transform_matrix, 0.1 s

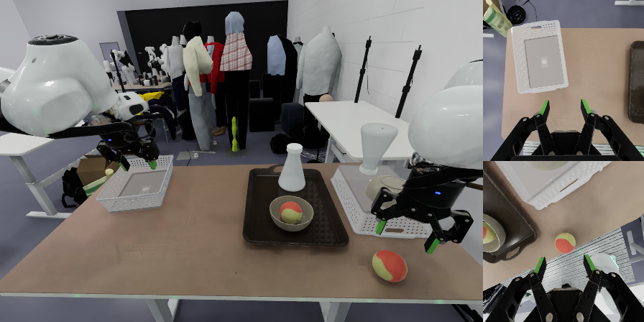R 307 -360 115, -3 10 -99, -50 -86 -7, 83. L 504 284 200, 36 1 -93, 4 -100 0, 75. Camera -15 -42 496, 88 5 -48, 3 -100 -5
right matrix: 0.865 -0.501 -0.028 0.307 -0.496 -0.863 0.098 -0.360 -0.074 -0.071 -0.995 0.115; gripper: 0.083
left matrix: 0.933 0.038 0.358 0.504 0.035 -0.999 0.013 0.284 0.359 0.001 -0.933 0.200; gripper: 0.075

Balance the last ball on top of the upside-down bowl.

right matrix: 0.865 -0.501 -0.031 0.304 -0.497 -0.862 0.099 -0.359 -0.076 -0.070 -0.995 0.091
left matrix: 0.932 0.040 0.360 0.504 0.037 -0.999 0.015 0.284 0.360 -0.001 -0.933 0.200; gripper: 0.074
